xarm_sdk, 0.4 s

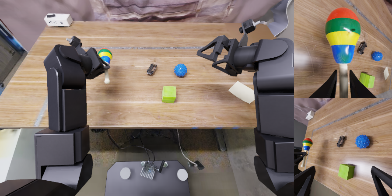R 547 -201 201, 59 54 -61, 9 -79 -61, 99. L 575 166 130, 52 -44 -73, 19 -78 60, 22. Base. Camera 218 21 513, 50 -3 -87, -2 -100 2
right.set_servo_cartesian([546.8, -200.7, 200.6, -134.8, -30.6, -20.7])
right.set_gripper_position(844)
left.set_servo_cartesian([575.1, 166.5, 130.4, 140.7, -18.5, 28.6])
left.set_gripper_position(183)
base.move(0.0, 0.0, 0.0)

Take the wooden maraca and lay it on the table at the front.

right.set_servo_cartesian([548.8, -166.3, 203.6, -127.0, -23.1, -24.7])
left.set_servo_cartesian([563.3, 126.0, 155.1, 131.5, -13.5, 30.2])
left.set_gripper_position(0)
base.move(-0.2, 0.1, 0.0)
